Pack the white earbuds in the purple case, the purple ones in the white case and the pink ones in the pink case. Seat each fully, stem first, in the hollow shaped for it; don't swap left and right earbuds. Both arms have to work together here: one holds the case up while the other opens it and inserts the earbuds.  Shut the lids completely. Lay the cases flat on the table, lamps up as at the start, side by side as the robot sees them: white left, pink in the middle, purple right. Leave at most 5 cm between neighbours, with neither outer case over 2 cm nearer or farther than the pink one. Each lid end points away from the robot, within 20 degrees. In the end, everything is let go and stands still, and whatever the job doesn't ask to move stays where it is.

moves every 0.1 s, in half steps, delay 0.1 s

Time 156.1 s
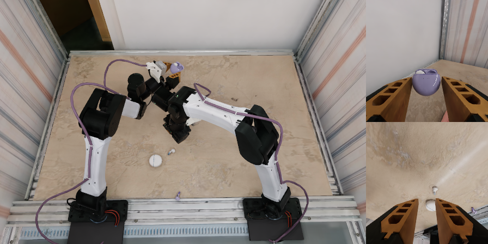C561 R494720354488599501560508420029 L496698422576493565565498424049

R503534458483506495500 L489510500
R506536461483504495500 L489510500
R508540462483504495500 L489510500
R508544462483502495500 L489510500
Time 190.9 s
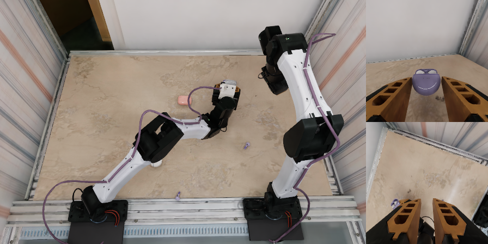C561 R583679382533592520536507407019 L548714413523514596597494478049

R520494500501506492500 L398548524471462518490
R520494500501506492500 L406548516473464517490
R519494502501504492500 L413546511477468518490
R519494502501504492500 L419540507480470517490
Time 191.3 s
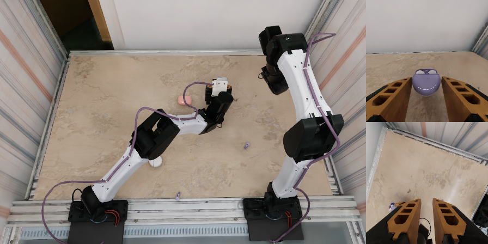C561 R583679381533592519536507407019 L539719417512525596599492489049

R517494501501504492500 L426534505483472519490
R517494501501504492500 L433532504485476520490
R519494502501504492500 L438532502488478519490
R519494502501504492500 L443534502490480519490
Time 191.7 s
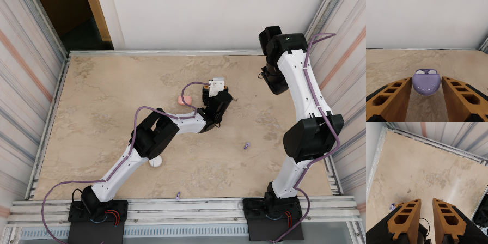C561 R583679381533592519536507407019 L537721417509527596599491493049

R519494502501504492500 L445540501490482519490
R517494501501504492500 L445546501489482521490
R517494501501504492500 L445544501490482519490
R515494500501504492500 L446540503490482519490
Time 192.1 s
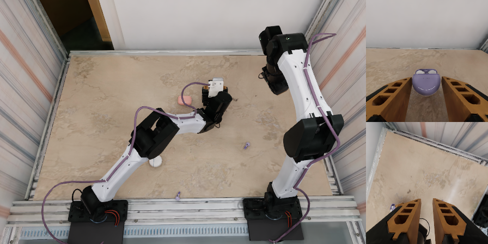C561 R584679381533592519535507407019 L537721417509528596599491494049

R515494500501504494500 L446540503490482519490
R514494502501504494500 L446540503490482519490
R513494501501504494500 L446540503490482519490
R513494501501504494500 L447540501490482519490
R513496501501504494500 L452538501490484519490
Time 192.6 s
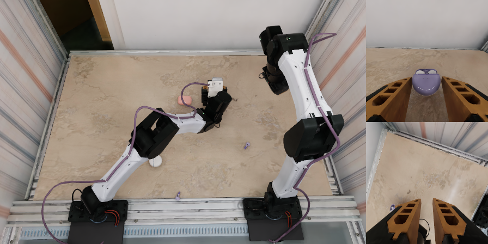C561 R584679381534592519535507407019 L535722418506528596600491496049

R513496501501504494500 L462534497490488519490
R513496501501504494500 L472530495490492518490
R513496501501504494500 L477530492491492516490
R513496501501504494500 L477530492491492516490
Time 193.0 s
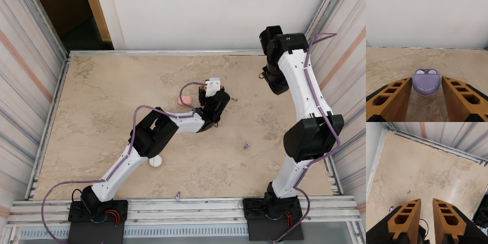C561 R584678381534592519535507407019 L533723418504528596600493499049

R511496500501504494500 L477530492491494516490
R506498501 L479530493491494516490
R504498500 L479530493491494516490
L479528493491494516490
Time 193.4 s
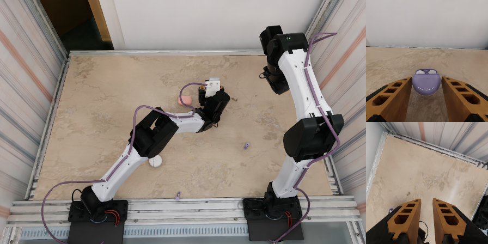C561 R585678381536591519535506406019 L532723418503528596600493499049

L479528493491494516490
L479528493491494516490
L479528493491494516490
L479528493491494516490
L482526492492494514490
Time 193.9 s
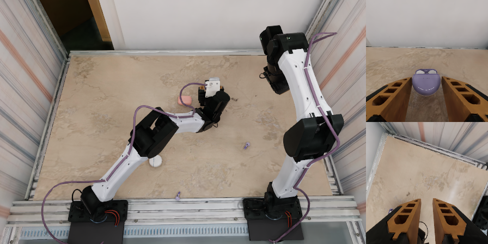C561 R586678381537591519535505406019 L532724418502529596600494500049

L485522494493496512490
L491516496494498508490
L494512498496498505490
L494510498
